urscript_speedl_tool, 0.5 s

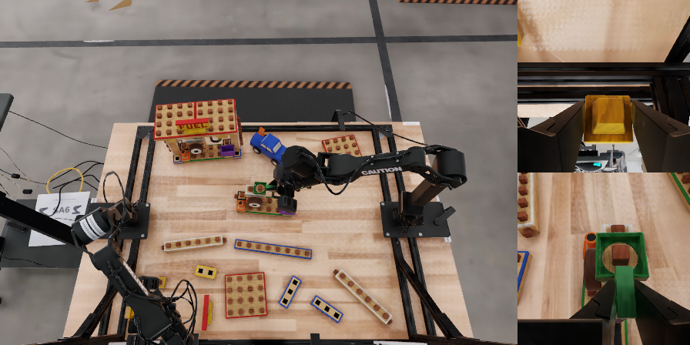R 28 906 365, -71 70 6, 9 0 100, 11. L -368 966 8, -63 78 -3, 2 -2 -100, 31. Camera 1050, -1 91 42, 100 1 0

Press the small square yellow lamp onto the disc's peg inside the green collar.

speedl(in_tool([0.000, 0.000, 0.000, 0.00, 0.00, 0.00]), a=5) # right
rq_move(255) # right
speedl(in_tool([-0.050, -0.049, -0.070, 0.01, 0.28, 0.02]), a=5) # left
rq_move(198) # left
